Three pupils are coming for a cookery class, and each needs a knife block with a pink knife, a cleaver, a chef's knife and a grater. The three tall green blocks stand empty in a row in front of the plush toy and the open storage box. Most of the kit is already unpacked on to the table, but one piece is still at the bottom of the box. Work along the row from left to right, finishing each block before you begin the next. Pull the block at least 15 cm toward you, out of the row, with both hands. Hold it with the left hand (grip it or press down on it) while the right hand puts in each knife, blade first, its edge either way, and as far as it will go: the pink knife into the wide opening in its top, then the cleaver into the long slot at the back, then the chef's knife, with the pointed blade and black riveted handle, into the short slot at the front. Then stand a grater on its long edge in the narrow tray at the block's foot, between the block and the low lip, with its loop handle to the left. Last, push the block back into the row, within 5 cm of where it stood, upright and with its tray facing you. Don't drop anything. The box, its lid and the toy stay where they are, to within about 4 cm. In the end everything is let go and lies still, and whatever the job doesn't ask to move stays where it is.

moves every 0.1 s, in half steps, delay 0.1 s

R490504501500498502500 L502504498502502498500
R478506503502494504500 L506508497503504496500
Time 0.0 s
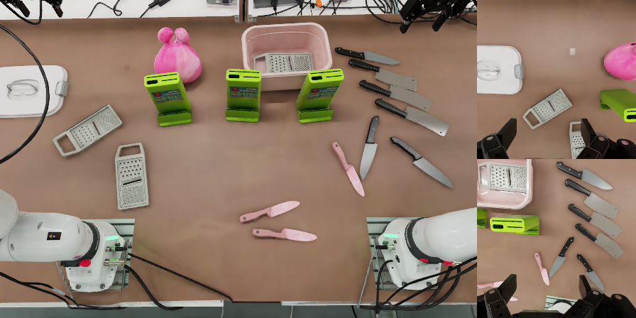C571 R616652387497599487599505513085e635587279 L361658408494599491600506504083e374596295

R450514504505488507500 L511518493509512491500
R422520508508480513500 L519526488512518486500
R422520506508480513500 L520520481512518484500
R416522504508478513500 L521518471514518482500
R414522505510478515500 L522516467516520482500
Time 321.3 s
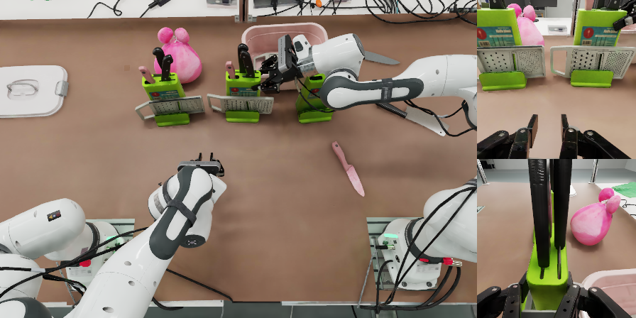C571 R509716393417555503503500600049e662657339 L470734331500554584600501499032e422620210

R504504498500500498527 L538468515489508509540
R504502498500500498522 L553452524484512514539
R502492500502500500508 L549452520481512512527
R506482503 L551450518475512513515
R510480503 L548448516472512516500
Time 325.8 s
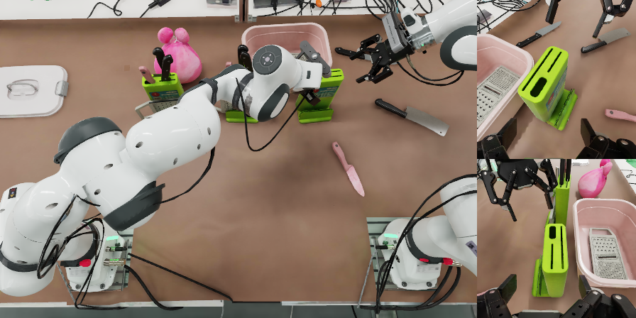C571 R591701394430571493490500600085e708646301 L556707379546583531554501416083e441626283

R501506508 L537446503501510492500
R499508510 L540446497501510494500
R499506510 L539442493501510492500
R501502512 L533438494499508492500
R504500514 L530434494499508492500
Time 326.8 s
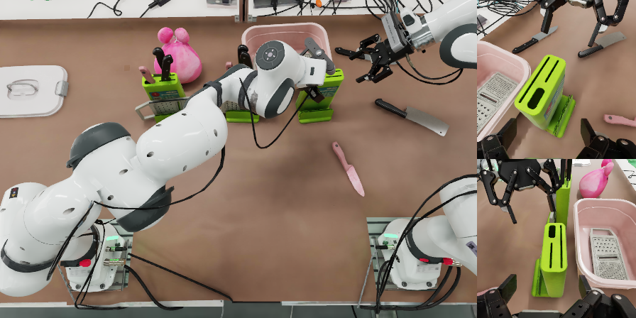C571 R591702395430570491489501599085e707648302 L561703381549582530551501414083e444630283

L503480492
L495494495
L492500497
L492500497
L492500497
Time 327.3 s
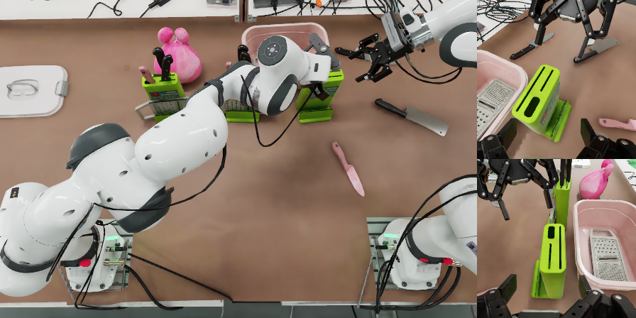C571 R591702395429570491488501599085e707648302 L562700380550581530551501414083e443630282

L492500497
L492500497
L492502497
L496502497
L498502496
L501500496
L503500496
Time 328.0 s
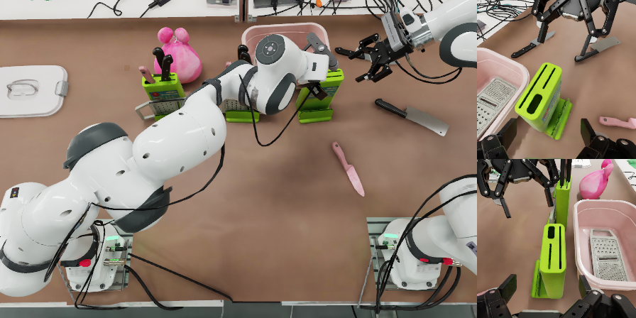C571 R591702395429570491488501599085e707648302 L561700380550581530551500414083e443629282

L504500498
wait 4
R498504498
R492508499
R478518499
R466528500
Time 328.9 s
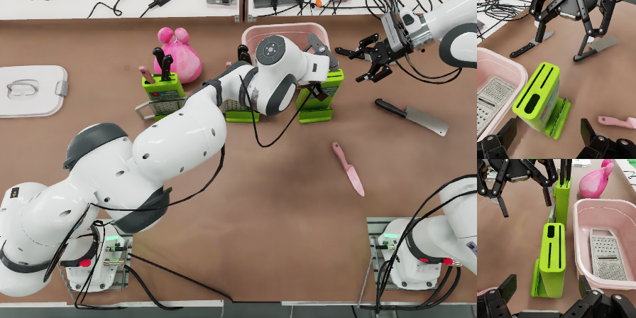C571 R591702395430571491488501599085e707649303 L561700379550582529551500414083e443629282

R452540500
R442546503 Le509508491
R442546501500504502492 Le509510489
R444544501500506502492
R456532501498506502492 L502506500
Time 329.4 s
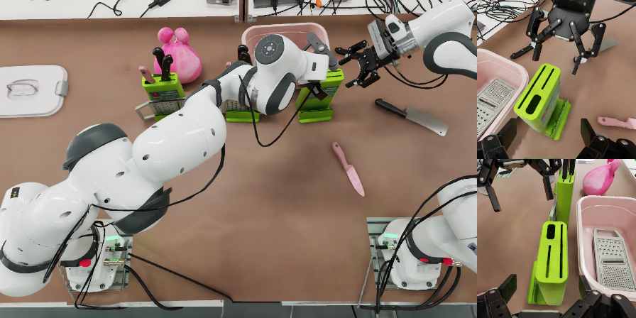C571 R583711394430571491486500599077e705650307 L561699380551581530551500414083e443629281

R468522502498506502500 L504510500
R480510502498506502490 L504510501
R487502506498506502490 L502508504
R491500505498506502490 L504504503
R491500505498506502500 L504500503
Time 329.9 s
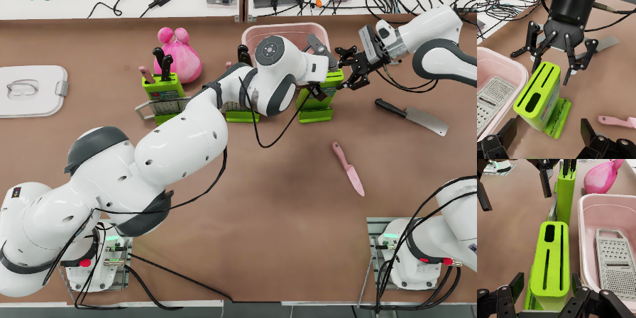C571 R580713394430571490486500599067e703651309 L561701379550582530551500414083e444629280

R491500505498506502500 L506496503
R491500505498506502500 L506494503
R490500503 L504496503
R492500501 L504498501
R494500499
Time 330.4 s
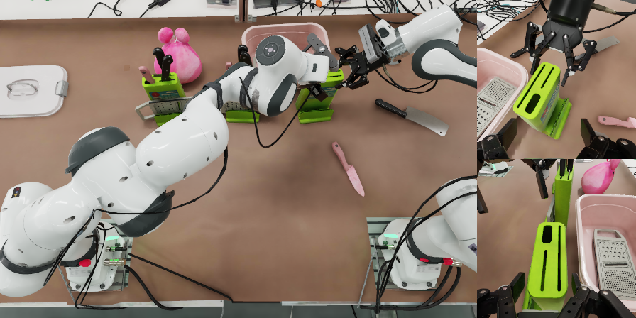C571 R579713395430571492488500599067e703651310 L561700379550581530551501414083e444630280

hold
hold
hold
R502500500500500500460
R502500500500500500460
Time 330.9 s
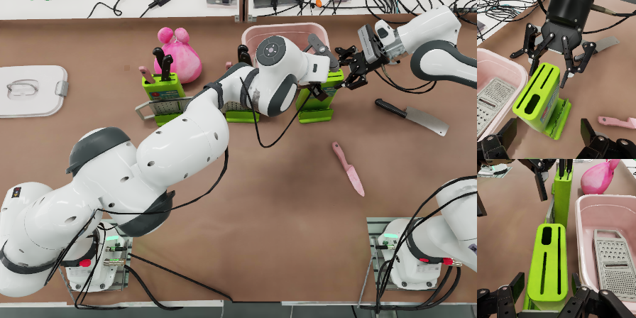C571 R578713394430571492489500599066e703651310 L561700380550581530551501414083e444630280

R500500500500500500460
R500500500500500500460
R500500500500500500460
R500500500500500500460
R500500500500500500460
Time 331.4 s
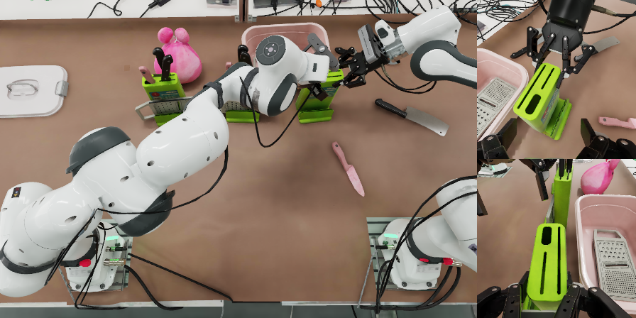C571 R578713394430571492489500599049e703651310 L561700380550581530551501414083e444630281

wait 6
R502500500
R502500500500496500490
R504500498500490500490
R505500495500482500490
R507500493500472500490
R509500493500464500490
R509498495498460502490
R509498495498458502490
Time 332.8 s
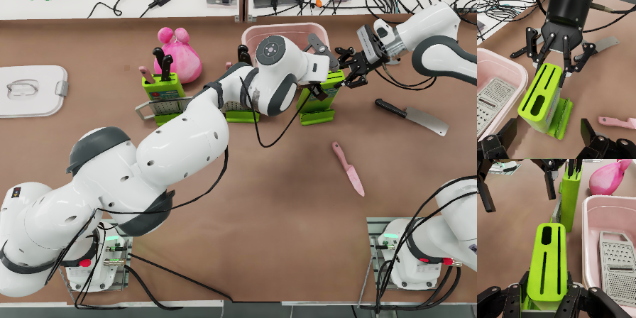C571 R579713393432571484477500597049e702653312 L561700380550581530551500414083e444630281

R509498495498458502490 L502504504
R509498495498460502490 L507508505
R507498495498462502490 L516522512
R507498495498466502490e466488534 L524534517
R507498495498472502490e469486528 L533548522
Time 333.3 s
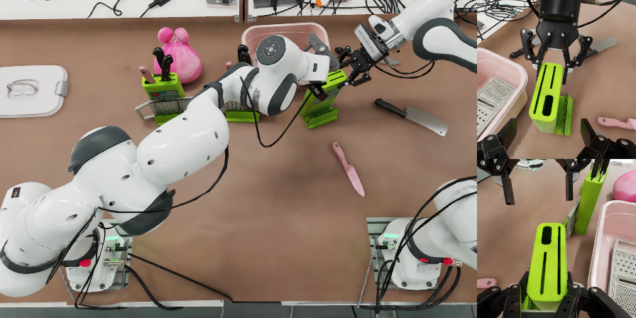C571 R581713392437572471458500591049e698655317 L562702380550581529551499414083e445632282

R505498495498476502490 L540556527
R505498495498482502490 L542558527502502500492
R506498497498488502490 L542554527502502500492
R506498497498490502490 L535542522502502500492e519582526
R506498497498490502490 L530528516e514568518
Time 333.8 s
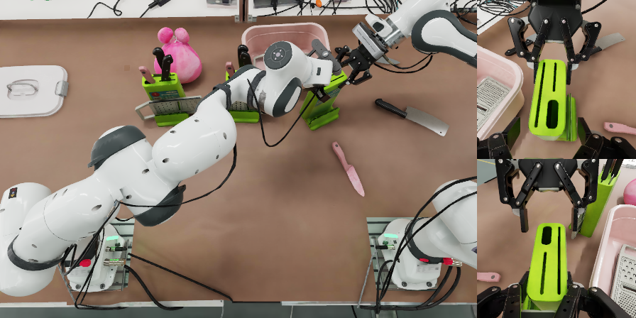C571 R581713392438571467453500588049e696655319 L568712384550582528551499414075e448642287

R506498497498490502490 L522512511504502500490
R506500497498492500490 L517502506504502500491
R504500500 L509496505504500500491
L503492508
L499492510
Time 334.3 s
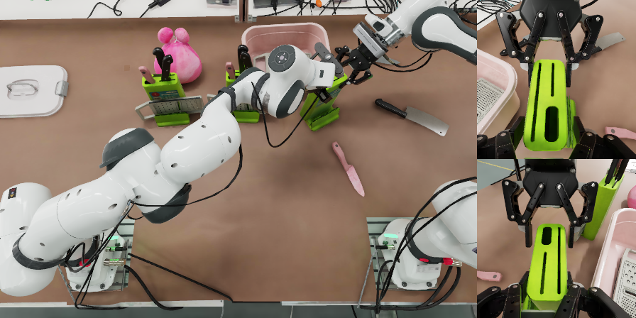C571 R581713392438569463449500586049e695655320 L570714384551581528550499413065e449649289

R504500501 L499494510
R504500501 L499496506
R504500501
R504500501
hold
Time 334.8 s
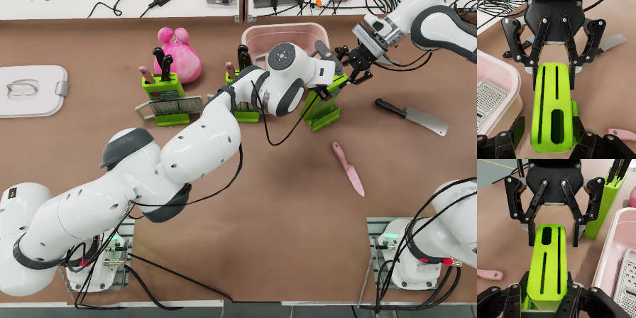C571 R581713392439571463449501586049e694654320 L570714385551581529550500414065e449649289

hold
hold
L498500502500500500460
L498500502500500500460
L498500502500500500460
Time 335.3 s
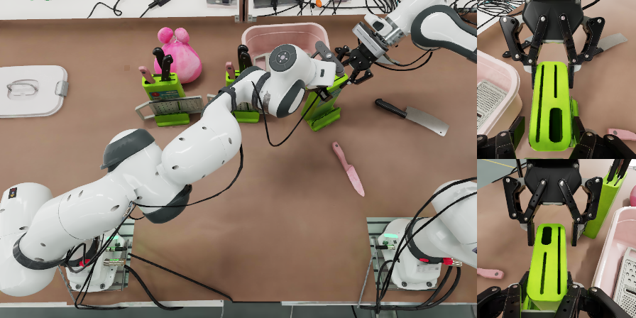C571 R581713392440571463449501586049e694653320 L570714385551581529550500414050e449649288

L498500502500500500460
L498500502500500500460
L498500502500500500460
L498500502500500500460
hold
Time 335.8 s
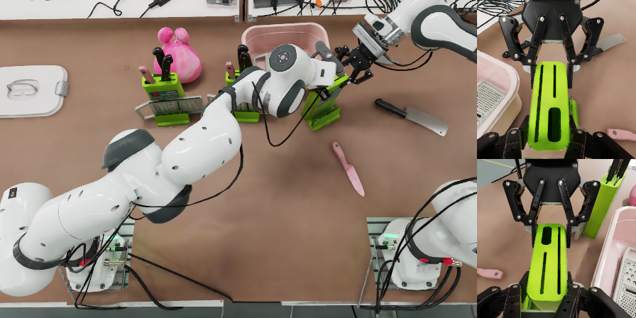C571 R582713392439571464449501586049e695653320 L571714385551581529550500414048e449649288

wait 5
R500500496 L498502500
R499500494 L498502498
R498500486 L497502492
R498500480500504500490 L496502486500502500490
R496500470 L493502475500504500490
R493502459500506500490 L492502465
R489502447500506500490 L486504453498506500490
R484502435498508498490 L481504442498508500490
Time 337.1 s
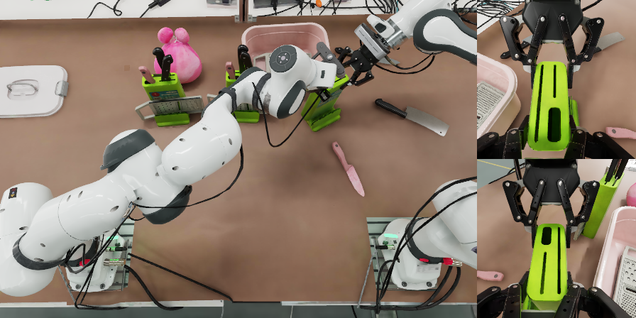C571 R582713389437570467453500588049e698653316 L571714382551581528547501412049e449647286

R479502426498508498490e531482460 L475504433498510500490
R474502419500510498490e531478456 L469502427498512500490
R469502413500510496490 L464502422498514498490
R500500500500500500490 L500500500500500500490
R500500500 L500500500500500500490
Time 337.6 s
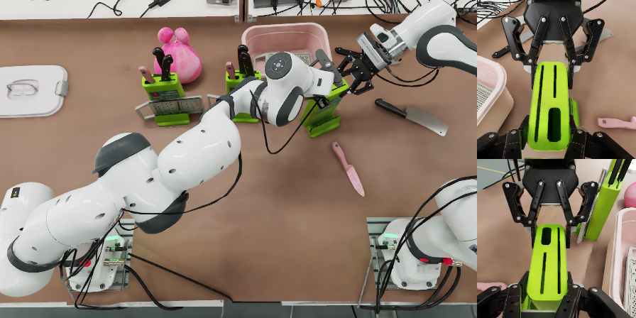C571 R580713382434569470458500591049e702652312 L569714376553581526543501410049e449642283

R503500510 L505500509
R503500510 L505500507
R503500508 L503500508
R503500508 L503500506
R503500508 L503500506
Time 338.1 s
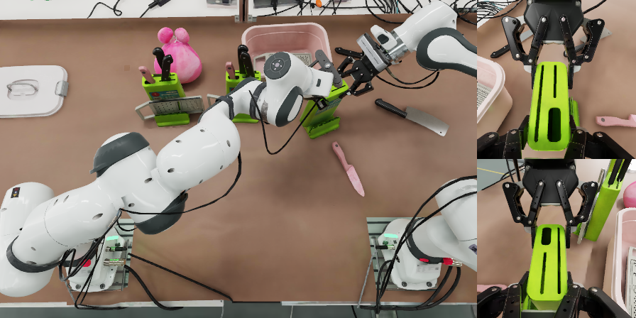C571 R581713383434569470459500591049e702652311 L569714377553581526543501410049e449641283

R503500508 L503500506
R503500506 L502500504
R502500504
hold
hold
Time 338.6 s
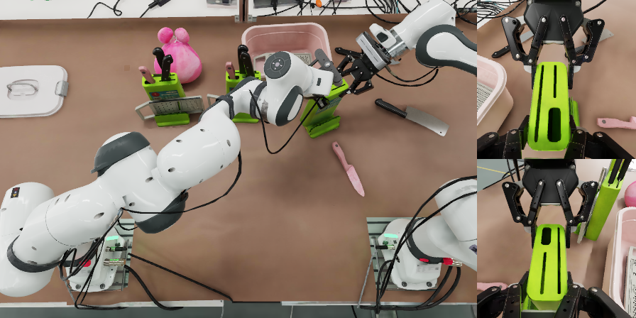C571 R581713384435570469457500590049e702652312 L569714377553581526544500410049e449642283

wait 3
R498498496500502502490 L498498498
R497494494 L498494496
R491494491 L491496491500504500490
R486494486500504502490 L486496488
R479494478500506502490 L477496481500508500490
R470494471500510502490 L469496474500510500490
R461496461500512502490 L457496465500512500490e487440463
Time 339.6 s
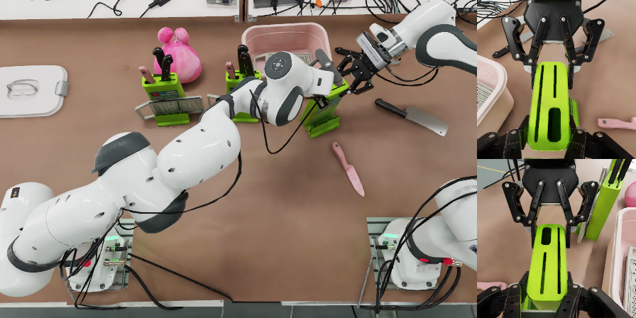C571 R580713384434569470458499591049e702652312 L569714377553581527543501410049e448640282

R453496449500514500490 L450496454500514500490e483430458
R448496442498514500490 L447496446498516500490
R448496438498516498490 L444496442498516500490
R447496434498516498490 L444496440498516500490
R449496434498516498490 L446496438498516498490
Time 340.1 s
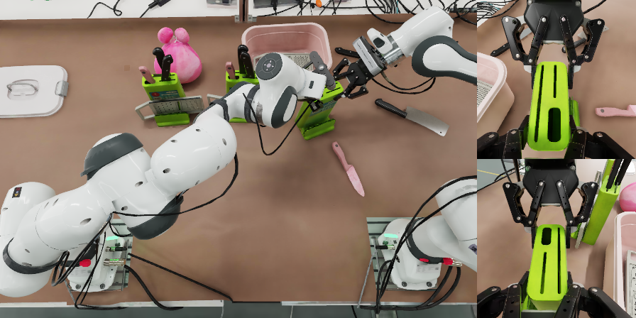C571 R575713380432569475463498593049e703652310 L563713374553581524538503408049e447634279

R451496432498516496490 L448496436498516496490
R451496430496516497490 L450496436498516496490e471432461
R453496429496516497490 L449496434498516496490e471436461
R453496429498516496490 L451496433498516498490
R455496427498516498490 L453496433498518498490
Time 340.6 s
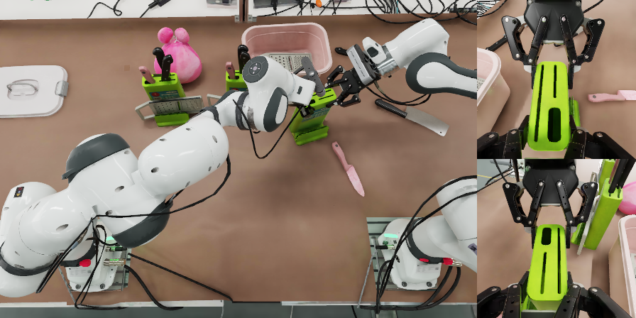C571 R568713373430569479470498595049e704650308 L556714368555581520532502405049e444626275

R457496427498518498490 L453496433498518498490
R456496425496518499490 L455496431498518496490
R458496423496518499490 L457496429498518496490
R460496422496518497490 L459496429498518496490
R462496422496518497490 L461494428498520496490
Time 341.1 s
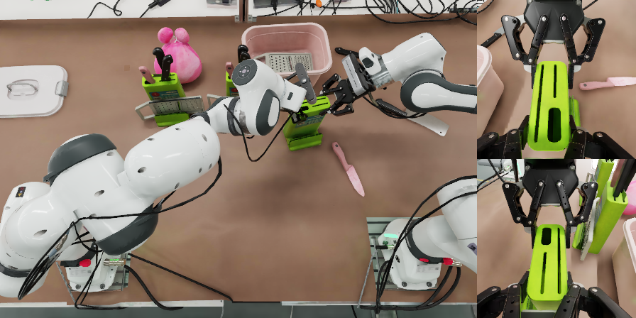C571 R563713366429569485478498598049e704646306 L551714362555582516524503403049e440620272

R466496420496518499490 L463494426498520496490e466450470
R468496421496518499490 L467494428497520494490e468456470
R475494431496514499490e487440479 L474494435497516494490
R478494434496514499490e486442482 L476494438498514496490
R480494440496512499490 L479494444498514496490
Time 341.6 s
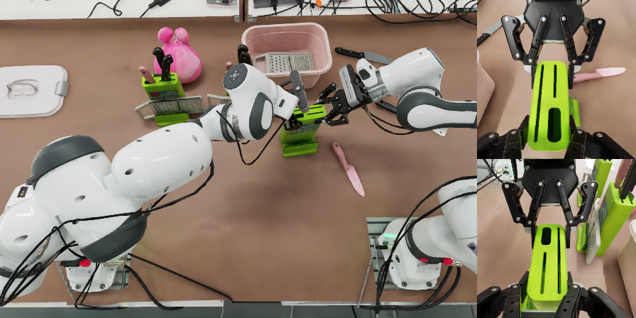C571 R559713358428569491486498599049e703639304 L547714355557582512516503401049e437616270

R481494444496512499490 L479494446496514497490
R483494448496510499490 L482494452496512497490
R484496450496510499490 L482496452496512497490
R483496448496510500490 L482496452497512494490
R484498450496510500490 L484496452495512495490
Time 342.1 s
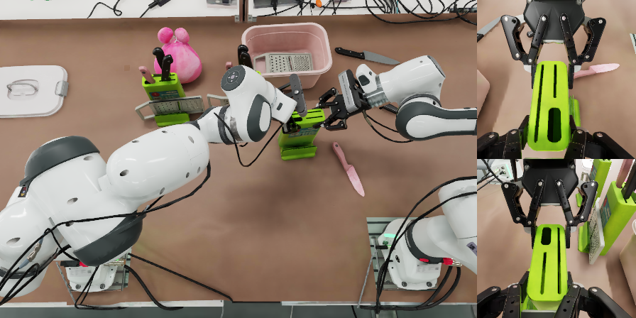C571 R558713355428569494489498599049e702635303 L546714353557582510513503401049e436614269

R486500449496510500490 L484498452495510495490
R486500453496508500490 L484500454496510497490
R486500455496506499490 L487500457495508495490
R489500459496506499490 L487500459495508495490
R489500461496506499490 L487500461495506495490
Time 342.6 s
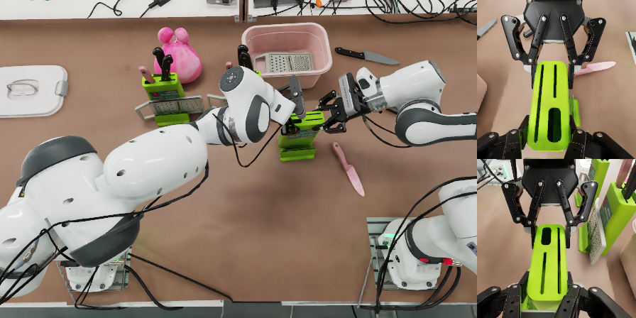C571 R558713354428569495491498600049e701633302 L545714352557582509511503401049e435613268

R489500461496504499490 L487500461496506497490
R489500461496504499490 L487500461496506497490
R489500463 L487500463496506497490
R490500471 L490498471498506496490
R496500480 L494498481
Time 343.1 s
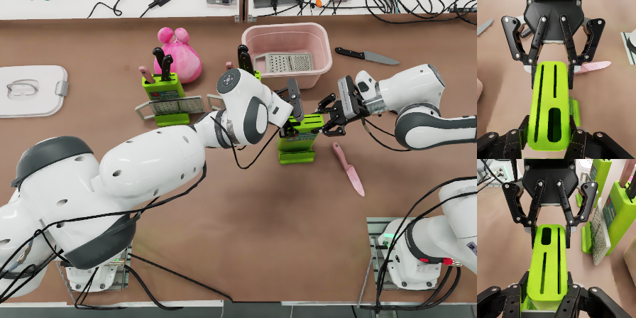C571 R557714350428569495492499600049e701632302 L544714348558581506509502400049e434612268

R499500490 L497498488
R501500496 L499498494
hold
hold
hold
R502500500500502498527 L500498498500500500527
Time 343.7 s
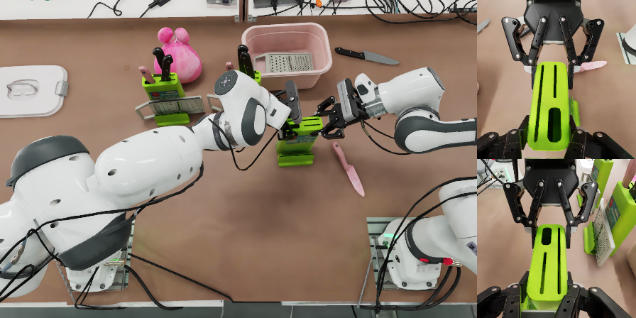C571 R556714348428569495493500600049e700631302 L544714347559581506508501400049e433611268

R502500502500502498527 L502500498500500500527
R502500502500502500527 L502500500500500500527
R502498504500502500522 L500500500500500500523
R501494512500502502508 L500504502500500502510
R500490514 L498506502
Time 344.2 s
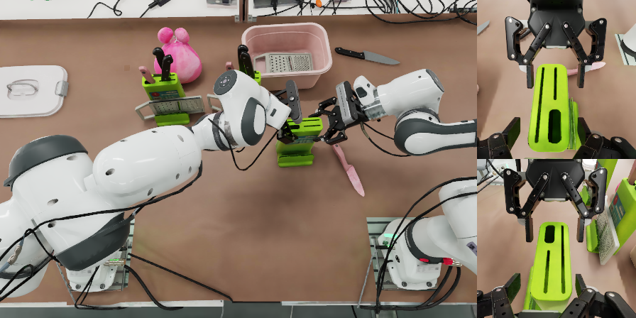C571 R557715347429570494492500600076e700629301 L544713347559580506508501400075e433611268

R500490514 L498508502
R498490512 L498508502
R495492511 L498508502
R495492507 L498506502
R494494503 L500506502
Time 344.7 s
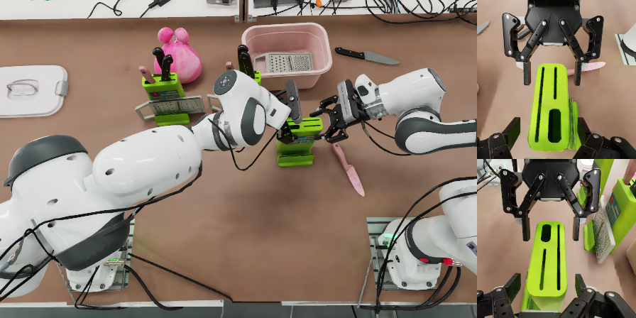C571 R557714349429570496493499600076e700629301 L544713347559580505508501400075e433611268

R494496501 L500506502
R494496499 L500506502
R494498497 L500506502
R500492498 L500506502500500496500
R504488498 L500508502501500492500
R522472499 L498510502501498478500
R540462499 L497510504502498466500
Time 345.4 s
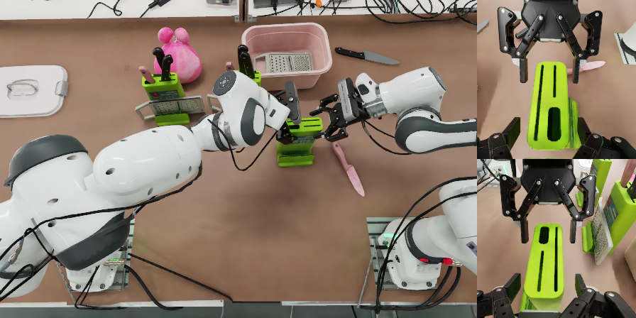C571 R557713349428569496493499600076e702630299 L544714347562579505508500400075e433611268

R560446499496506497500 L495514505503498457500e495498511
R574436497495510495500 L490512503504498455500e497498506
R563448488493508495500 L494504501504500465500
R564452478493516489500 L500514500503500463500
R565456474488522485500 L506522503503500459500
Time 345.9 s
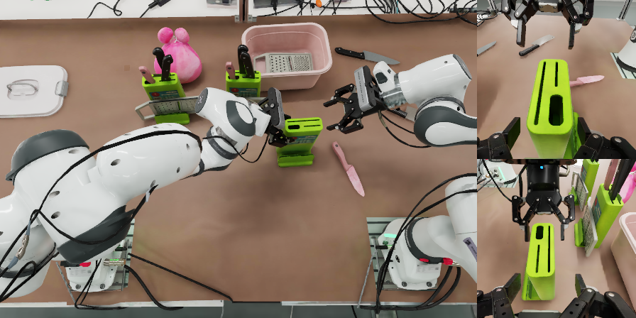C571 R568702353431572501500499600076e707630286 L543718346579561506508500400075e433612270

R549468472490518487500e512480420 L505520507504500465500e520520500
R553474473490524481500 L503532512506498465500e528530501
R555480473487530477500 L507534511505498463500
R557486473484536472500 L509532507506498467500
R559494474486538467500 L507528507507498473500
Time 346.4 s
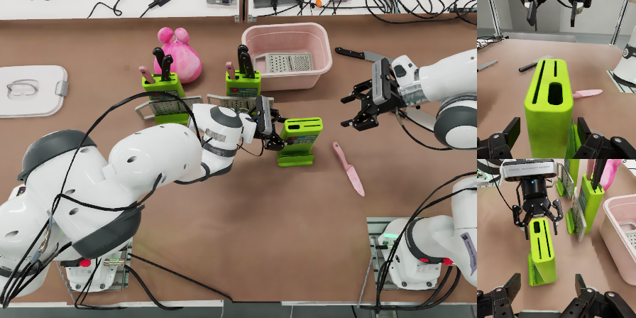C571 R577693351439579508518503598076e709626272 L544723346591542506507499400075e436615272

R555512475486540466474 L505514511506498483492
R551526475485540462474e449422444 L506500513504496487492e513516494
R545540476485540460475e439416463 L505492511503496492492e509510491
R542548479483540460491 L505488511503496494500
R536554483485540460500 L503492508503496494460
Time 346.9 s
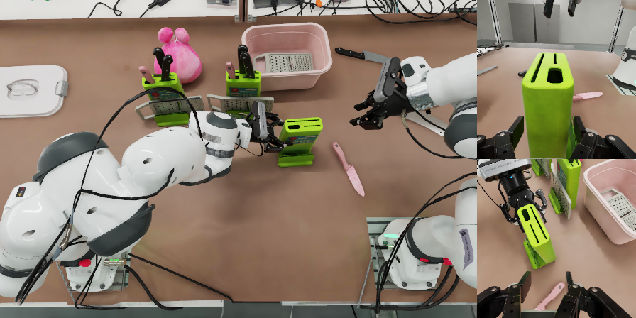C571 R585692347458589515543505590050e704617262 L544726347593537506507499400067e439618272

R536560485485540458500 L505494505503496494460
R535566488483540458500 L502498504503498496460
R533570488481540458500 L500502502502500498460
R531576492479540460500 L498504502502500500460
R532578498477540461500e383412549 L498504502502500500460
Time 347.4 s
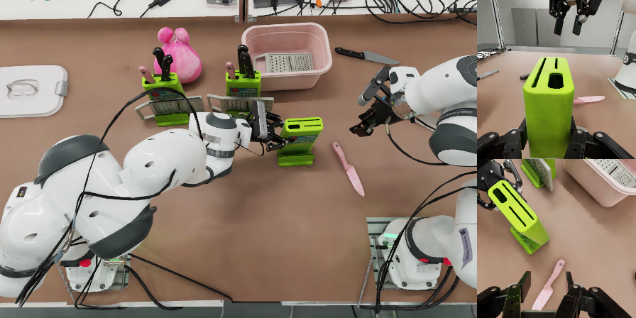C571 R590702342483598513567502574050e691604263 L545725347594534508509500400049e439619271

R531584504475540463500e375418564 L498504502502500502460
R525588505471540463500 L498504502
R519598508470538467500 L498504502
R520606512468536470500 L498504502
R518588518477528477500 L498504502
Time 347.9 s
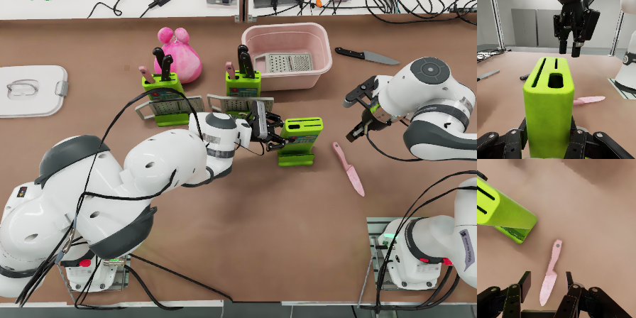C571 R593715340499600499582502557050e676595271 L545725347594534508509500400049e439619271

R516590518481524480500 L498504502
R514594514482522484500 L498504502
R515594508482522486500 L498504502
R517598510486516486500e328480544 L498504502
R518592516492510485500 L498504502
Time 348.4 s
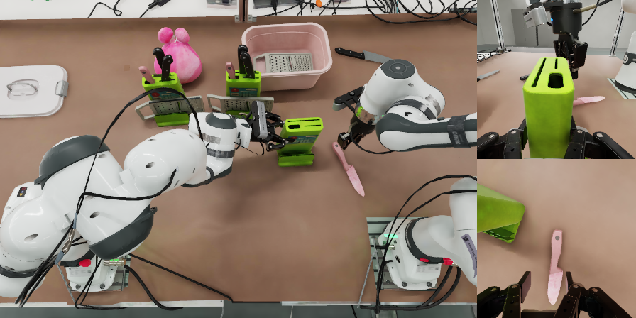C571 R593732337503598483591505542050e650589280 L545725347594534508508500400049e439619271

R519584520496506486500 L498504502
R524566527500502486500 L498504502
R531554538508498483500e268514446 L498504502
R538546546514494480500e307524454 L498504500
R537542538512494482500 L498504500
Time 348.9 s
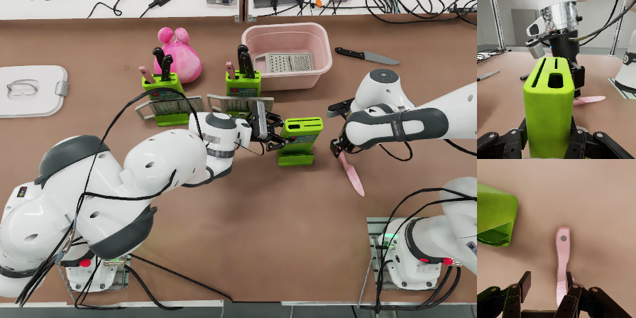C571 R592742336503598478592506538050e626589280 L545725347594534508509500400049e439619271

R532536528507496489500 L498504500
R527530525503498494500 L498504500
R523524525 L498504500
R521522526 L498504500
R519524526 L498504500
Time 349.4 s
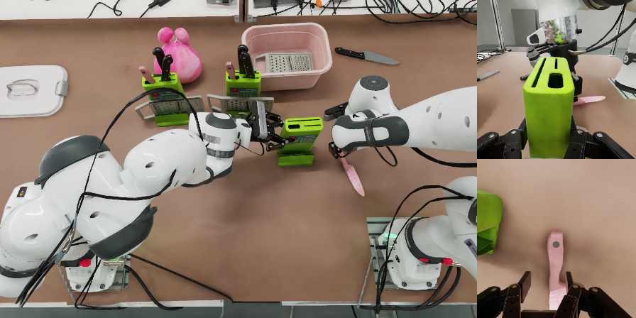C571 R593748336507598479592502538050e611591278 L545725347594534508509500400049e439619271

R519522524504496498500 L498504500
R521518524505496495500 L498504500
R521514524505496495500 L498504500
R519512524505496495500 L498504500
R519510522 L498504500
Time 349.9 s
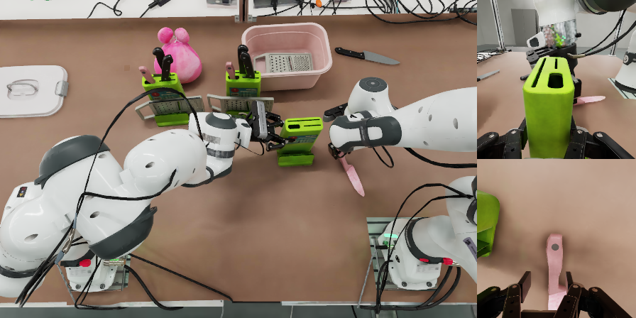C571 R593749336507598480592501539050e609593278 L545725347594534508509500400049e439619271

R519510522 L498504500
R519508520 L498504500
R514506516 L498504500
R507502511 L498504500
R500500504 L498504500
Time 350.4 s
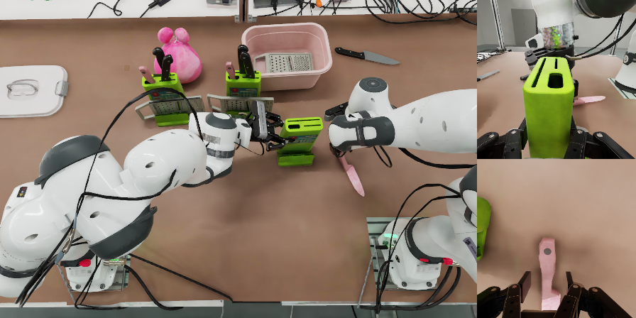C571 R596750339509598482592499540050e606594278 L545725347594534508509500400049e439619271

L498504500
R496498497 L498504500
R495498495 L498504500
R495498495 L498504500
R495498495 L498504500
R495498495 L498504500
R495498495 L498504500
R495498495 L498504500
R497498494 L498504500
R497498494 L498504500
R497498494 L498504500
R497498494 L498504500
R497498494 L498504500
R497498494 L498504500
R498498496 L498504500
R500498496 L498504500
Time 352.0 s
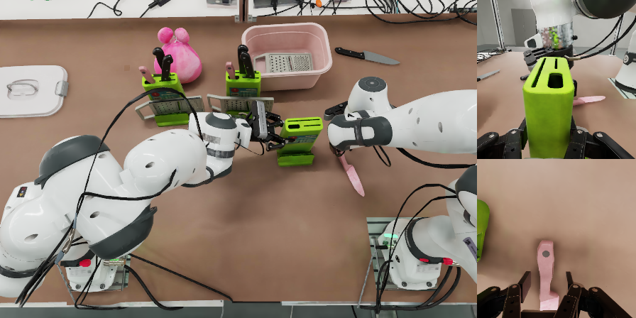C571 R596750340509598482591499541050e605594278 L545725347594534508509500400049e439619271

L498504500
R504500498 L498504500
R504500500 L498504500
R504500500 L498504500
L498504500
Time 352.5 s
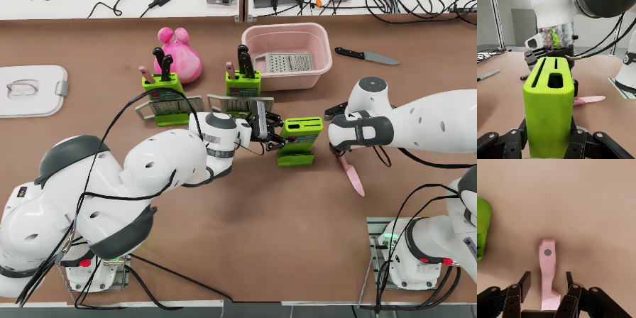C571 R596750338509598481592500540050e606594278 L545725347594534508509500400049e439619271

L498504500
R500500498498504500500 L498504500
R497498492498506502500 L498504500
R497504492498506502500 L498504500
R495510495498506502500 L498504500
R498510496 L498504500
R498516500 L498504500
R500520502 L498504500
R500520504
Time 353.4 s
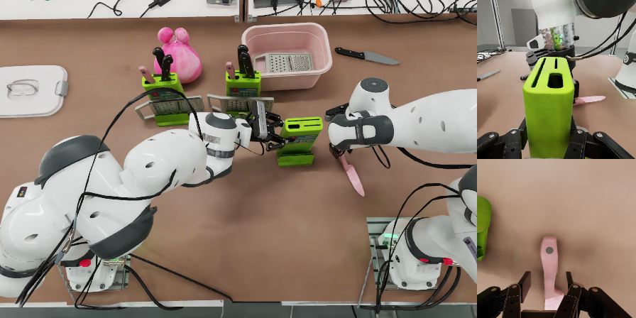C571 R595751337506598480593502537050e606594278 L545725347594534508509500400049e439619271

R505522507 L498504500
R507526509
R507524511503498494500
R510528515503498494500
R512532517505498491500
